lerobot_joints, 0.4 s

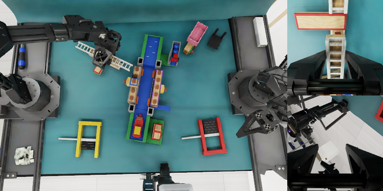R joints 59 -55 55 -32 45 148, -167 -284 261, -43 68 -60, 6 -64 -77, 49. L joints 25 9 22 0 59 -127, 153 140 79, -1 1 -100, 88 -47 -1, 31. Camera -164 7 800, 21 0 -98, -2 -100 0
{"right_j1.pos": 59.1, "right_j2.pos": -55.2, "right_j3.pos": 54.6, "right_j4.pos": -31.9, "right_j5.pos": 45.0, "right_j6.pos": 148.4, "right_grip.pos": 76, "left_j1.pos": 25.2, "left_j2.pos": 9.3, "left_j3.pos": 22.4, "left_j4.pos": -0.4, "left_j5.pos": 59.0, "left_j6.pos": -126.7, "left_grip.pos": 48}

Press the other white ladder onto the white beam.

{"right_j1.pos": 59.1, "right_j2.pos": -55.2, "right_j3.pos": 54.6, "right_j4.pos": -31.9, "right_j5.pos": 45.0, "right_j6.pos": 148.4, "right_grip.pos": 76, "left_j1.pos": 25.2, "left_j2.pos": 11.9, "left_j3.pos": 23.6, "left_j4.pos": -0.2, "left_j5.pos": 54.4, "left_j6.pos": -127.2, "left_grip.pos": 25}
